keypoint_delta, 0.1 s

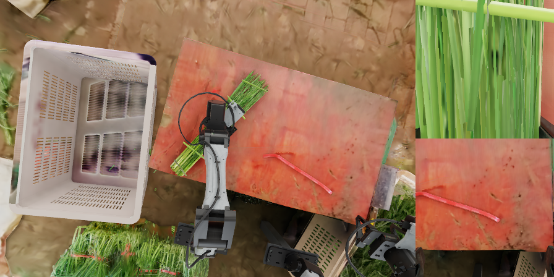R 491 636 -245, 11 87 48, 97 1 -24, 98. L 106 933 46, 26 93 26, 71 -1 -70, 64. Camera 953, 5 100 -2, 100 -5 0

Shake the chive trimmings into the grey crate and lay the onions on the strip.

L500493500490500508503499494
